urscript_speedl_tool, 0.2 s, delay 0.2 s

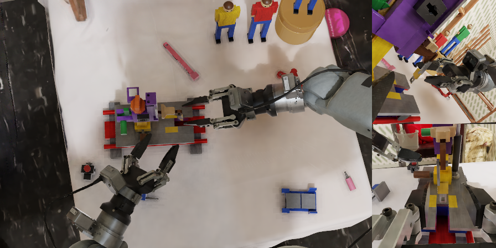R 4 1257 334, -97 24 -10, -10 -1 99, 38. L -44 1217 271, 53 -3 85, 56 -74 -38, 99. Camera 1359, 0 97 24, 100 0 0

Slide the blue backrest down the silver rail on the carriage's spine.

speedl(in_tool([0.002, 0.001, -0.027, 0.00, 0.00, 0.00]), a=5) # right
rq_move(157) # right
speedl(in_tool([0.000, 0.000, 0.000, 0.00, 0.00, 0.00]), a=5) # left
rq_move(3) # left
